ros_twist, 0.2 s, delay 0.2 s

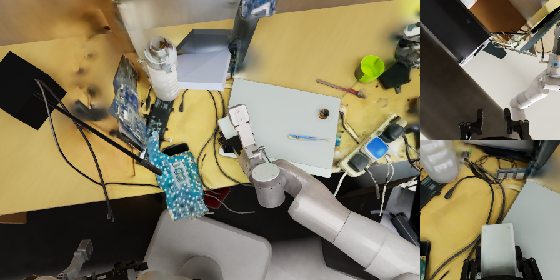R 446 39 52, 55 44 -71, 62 -78 -1, 48. L 30 153 52, 50 -84 -19, 70 26 67, 33. Camera 189 24 1000, 23 7 -97, 30 -96 0

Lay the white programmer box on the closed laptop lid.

right_twist: {linear: {x: 0.097, y: -0.097, z: -0.004}, angular: {x: 0.01, y: 0.01, z: 0.01}}
right_gripper: {position: 0.005}
left_twist: {linear: {x: 0.000, y: 0.000, z: 0.000}, angular: {x: 0.00, y: 0.00, z: 0.00}}
left_gripper: {position: 0.034}
